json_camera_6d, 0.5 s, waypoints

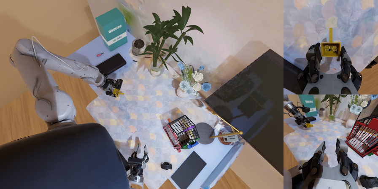R 1 293 795, 17 -88 45, 98 14 -11, 34. L -192 -17 1039, 49 42 77, -22 91 -35, 61. Camera 1020, 0 -36 -93
{"right": {"position": [0.001, 0.293, 0.795], "rotation": [-0.038, -0.461, -0.887, 0.984, 0.135, -0.113], "gripper": 0.034}, "left": {"position": [-0.192, -0.017, 1.039], "rotation": [0.844, -0.003, -0.536, -0.221, 0.910, -0.352], "gripper": 0.061}}

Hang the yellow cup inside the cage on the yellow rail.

{"right": {"position": [0.001, 0.293, 0.795], "rotation": [-0.039, -0.462, -0.886, 0.984, 0.136, -0.114], "gripper": 0.034}, "left": {"position": [-0.110, 0.060, 0.962], "rotation": [0.591, 0.390, -0.706, -0.714, 0.660, -0.233], "gripper": 0.045}}
